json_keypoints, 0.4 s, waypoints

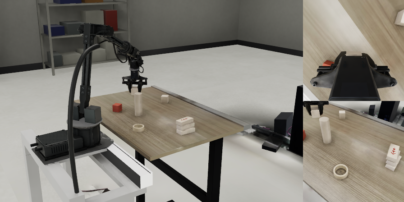R 307 189 78, 13 19 -97, 78 -63 -2, 28. Camera -418 -984 491, 54 78 -32, 82 -57 0
{"arm": {"points": [291.3, 166.3, 194.7, 288.5, 204.6, 78.5, 325.8, 174.3, 77.5]}}

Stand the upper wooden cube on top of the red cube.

{"arm": {"points": [235.2, 171.7, 194.3, 246.8, 201.3, 78.2, 262.3, 188.7, 78.2]}}
